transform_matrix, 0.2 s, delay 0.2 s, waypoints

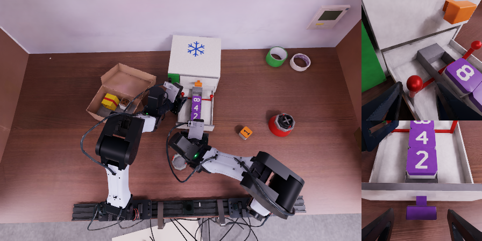R 298 -29 48, 72 -9 -69, -12 -99 0, 64. L 473 18 47, 61 -67 -43, -67 -72 17, 39. Camera 29 34 894, 36 -1 -93, -2 -100 0
right matrix: 0.680 -0.117 0.723 0.298 -0.080 -0.993 -0.086 -0.029 0.728 0.000 -0.685 0.048; gripper: 0.064
left matrix: 0.423 -0.674 0.606 0.473 -0.181 -0.718 -0.672 0.018 0.888 0.174 -0.426 0.047; gripper: 0.039

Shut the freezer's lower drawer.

right matrix: 0.678 -0.119 0.725 0.301 -0.084 -0.993 -0.084 -0.028 0.730 -0.004 -0.683 0.048; gripper: 0.065
left matrix: 0.398 -0.677 0.618 0.467 -0.175 -0.718 -0.674 0.027 0.900 0.160 -0.405 0.064; gripper: 0.040
